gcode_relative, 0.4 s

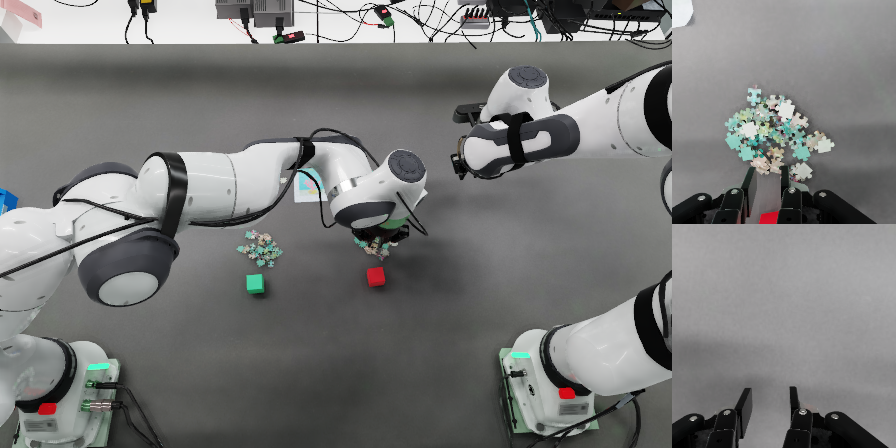R 460 -401 84, 0 0 -100, 13 -99 0, 35. L 289 -152 47, -3 5 -100, -7 -100 -5, 25. Camera -80 -29 1024, 40 -3 -92, -3 -100 2

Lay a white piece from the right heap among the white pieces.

T1 G91 G1 X0.0 Y0.0 Z0.0 A0.0 B0.0 C0.0 S35.4
T2 G91 G1 X-9.2 Y-12.3 Z-5.6 A0.1 B-0.4 C-0.1 S24.4
